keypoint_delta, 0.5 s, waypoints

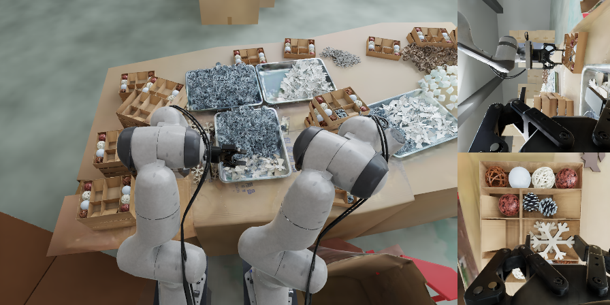R 482 1081 557, -26 96 3, 13 0 99, 66. L 56 971 597, 99 0 -14, 0 100 -1, 88. Camera 1142, -2 84 54, 100 2 0

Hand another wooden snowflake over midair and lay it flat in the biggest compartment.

R498510498505501540495500461 L499499499501500502501500502
